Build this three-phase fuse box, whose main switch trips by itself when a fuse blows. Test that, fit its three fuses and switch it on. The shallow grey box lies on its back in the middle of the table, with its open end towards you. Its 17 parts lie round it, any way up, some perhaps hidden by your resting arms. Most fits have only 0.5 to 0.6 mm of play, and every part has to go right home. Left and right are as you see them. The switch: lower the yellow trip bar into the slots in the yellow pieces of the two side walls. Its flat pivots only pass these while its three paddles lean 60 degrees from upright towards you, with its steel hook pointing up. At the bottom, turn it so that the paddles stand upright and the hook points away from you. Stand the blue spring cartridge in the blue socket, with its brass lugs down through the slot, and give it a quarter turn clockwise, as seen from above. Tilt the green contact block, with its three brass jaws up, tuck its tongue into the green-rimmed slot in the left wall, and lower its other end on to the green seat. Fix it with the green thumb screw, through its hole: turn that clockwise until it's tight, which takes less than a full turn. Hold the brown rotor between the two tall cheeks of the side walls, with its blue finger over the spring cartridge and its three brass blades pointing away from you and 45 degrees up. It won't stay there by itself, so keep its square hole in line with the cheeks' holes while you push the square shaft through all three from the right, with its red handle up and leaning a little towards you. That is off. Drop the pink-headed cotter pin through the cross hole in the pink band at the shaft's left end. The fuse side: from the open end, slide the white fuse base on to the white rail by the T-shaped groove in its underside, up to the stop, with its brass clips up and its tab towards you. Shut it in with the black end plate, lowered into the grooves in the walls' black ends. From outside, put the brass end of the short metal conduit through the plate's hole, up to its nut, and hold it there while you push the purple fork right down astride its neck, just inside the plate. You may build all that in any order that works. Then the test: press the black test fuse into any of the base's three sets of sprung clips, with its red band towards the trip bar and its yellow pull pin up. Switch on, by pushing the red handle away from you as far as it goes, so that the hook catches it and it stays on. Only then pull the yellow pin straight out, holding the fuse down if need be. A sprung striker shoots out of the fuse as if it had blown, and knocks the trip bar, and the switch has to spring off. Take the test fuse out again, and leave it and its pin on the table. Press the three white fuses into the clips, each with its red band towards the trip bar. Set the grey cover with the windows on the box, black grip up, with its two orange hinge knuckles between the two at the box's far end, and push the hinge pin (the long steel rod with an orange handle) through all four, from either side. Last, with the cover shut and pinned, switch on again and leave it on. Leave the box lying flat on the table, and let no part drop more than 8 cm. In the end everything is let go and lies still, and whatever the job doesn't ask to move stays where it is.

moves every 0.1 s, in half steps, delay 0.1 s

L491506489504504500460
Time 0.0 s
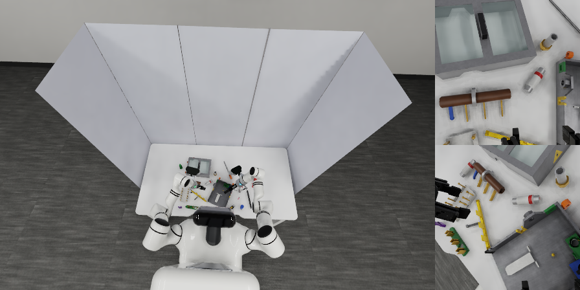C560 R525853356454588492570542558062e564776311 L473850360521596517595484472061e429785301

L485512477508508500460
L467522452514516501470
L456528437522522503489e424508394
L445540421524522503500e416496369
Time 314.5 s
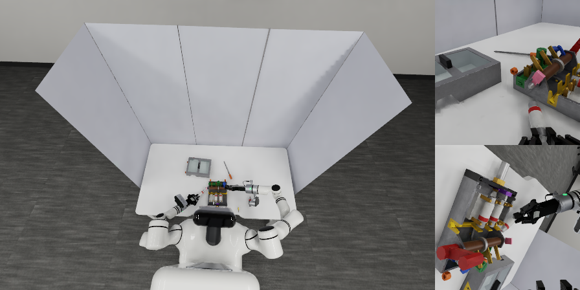C560 R520828355410540520456423454025e600772292 L469872351562550560569500428015e422790267

L502508502
L502508500
L500508502502500500490
L502504502502500500514
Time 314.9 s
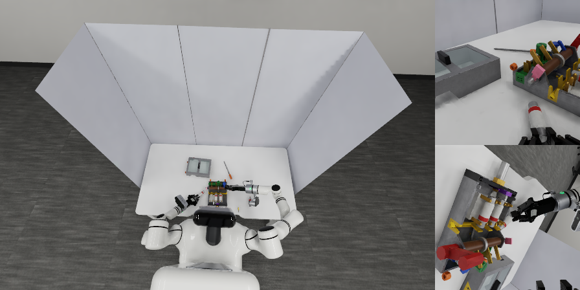C560 R520828355410540520456423454025e600772292 L469875351562550561569502428015e423790269

L502500500500498500508
L500500500500500500505
hold
hold
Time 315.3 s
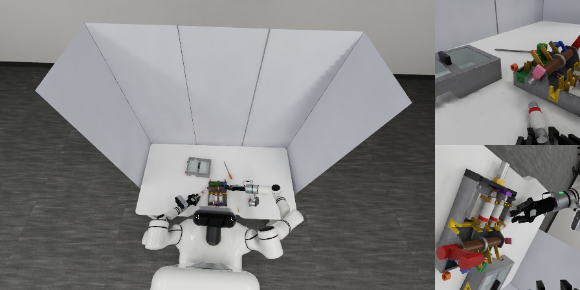C560 R520828355410540520456423454025e600772292 L470875351562549561570502428023e424791270

hold
L489492491
L479484479
L466478462500500502510
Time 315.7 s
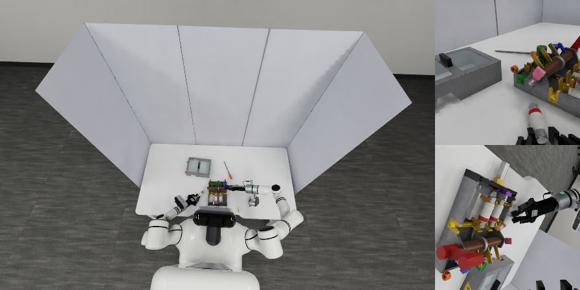C560 R520828355410540520456423454025e600772292 L468873350562549562570502428023e422790267

L457470454498500502510
L467460458492500506507e444460435
L480452467489500513500e430448440
L495448478487502515500
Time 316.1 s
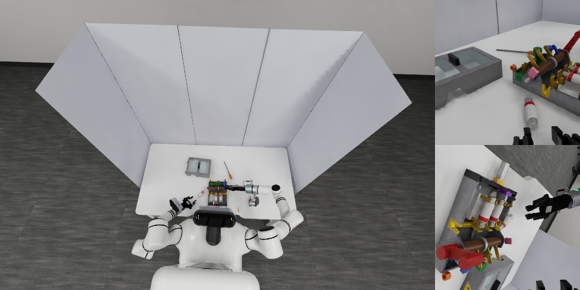C560 R520828355410540520456423454025e600772292 L462865343560553560570501429033e413784257

L497456484487502519500
L502458492489504519500
L514464497493508514500
L496476504499508514500
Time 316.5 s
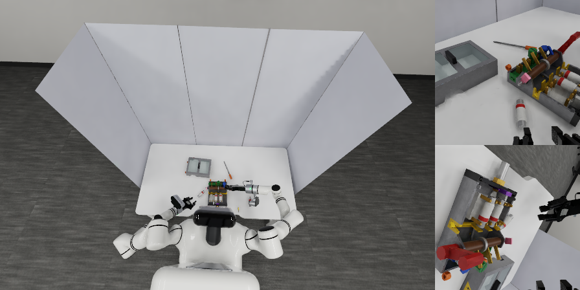C560 R520828355410540520456423454025e600772292 L464857339555565553571498430033e394769263

L487474509493504518500e465418658
L494470504485498521500
L502466506474498528500
L503466510468500534500
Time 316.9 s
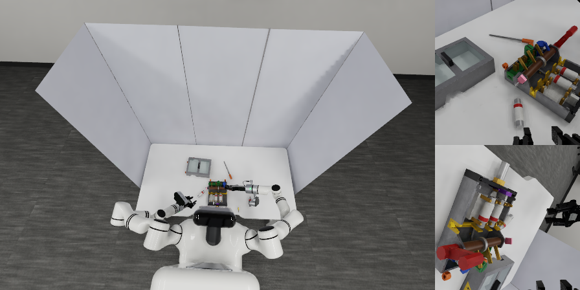C560 R520828355410540520456423454025e600772292 L464851339546576546569501428033e386753295

L505478512481498521500
L502494502492498508500
L498504498
hold
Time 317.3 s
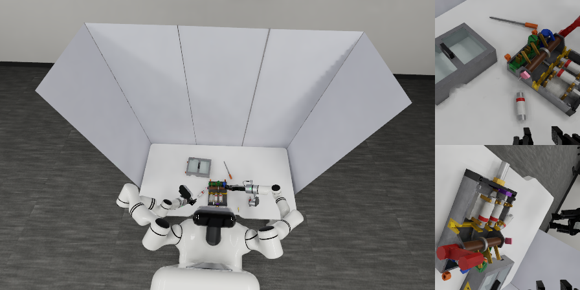C560 R520828355410540520456423454025e600772292 L464848340536585538570502428033e392743312

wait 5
L484500497
L467500492
L439500488
L421498483
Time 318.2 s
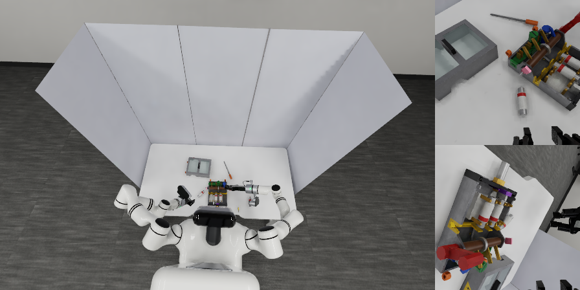C560 R520828355410540520456423454025e600772292 L460848339536586537569502428033e390741309

L423498487
L437498488
L478494497502500496500
L506492506502502494500
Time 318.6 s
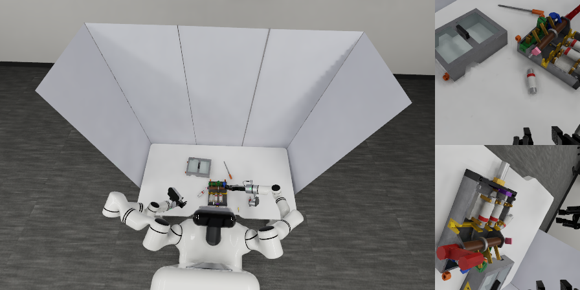C560 R520828355410540520456423454025e600772292 L447848336536586537569502428033e383736299

L549480511503508484500
L571472518505510480500
L589466513503514476500
L597462510502516474500
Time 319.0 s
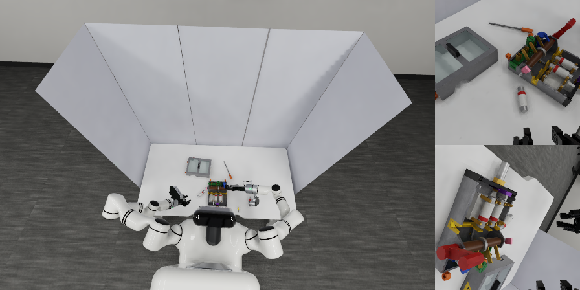C560 R520828355410540520456423454025e600772292 L457843338548580536565495424033e383737298

L596460504500520474500
L596460494499522476500
L589460487497524478500
L587462479495524478500
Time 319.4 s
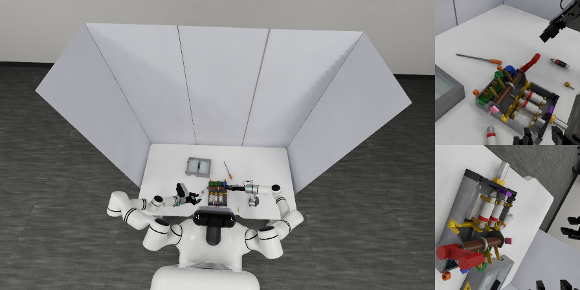C560 R520828355410540520456423454025e600772292 L477836337566570527551484416033e386740302

L575470473493526484500
L568474466491528489500
L552486461492530496500
L540496458490530501500e535496544
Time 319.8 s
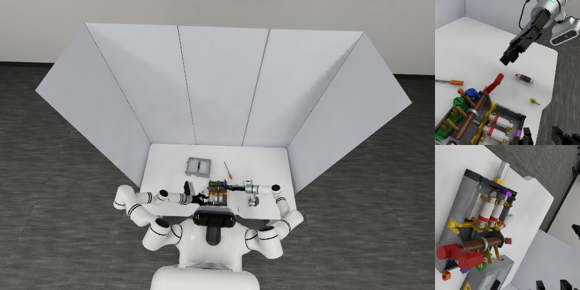C560 R520828355410540520456423454025e600772292 L491830331576564509532475409033e391741311

L520512467489526511500e539488548
L504524474493526518500
L485534491493520524500
L472540504492514531500
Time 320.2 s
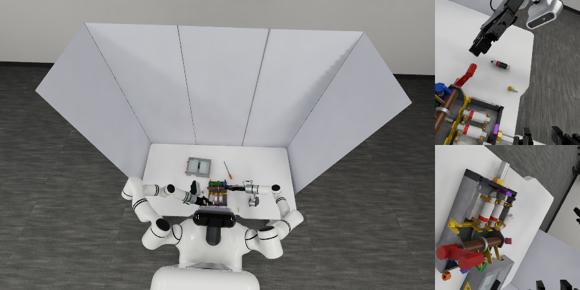C560 R520828355410540520456423454025e600772292 L494834324570571490519468407033e400737321

L457542523496506536500
L448544531500502538500
L437542546502496540500
L431538554503490542500
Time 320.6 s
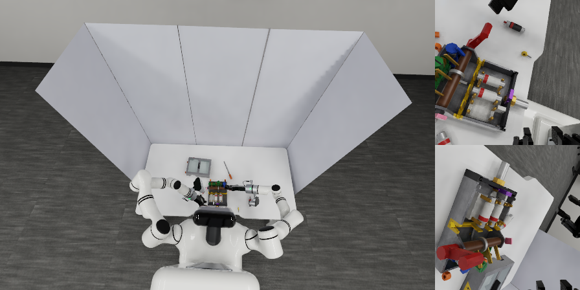C560 R520828355410540520456423454025e600772292 L484843329549586486528469409033e410732329

L427528560505482542500
L426520561504478540500
L425510559506476538500
L427504556506472538500
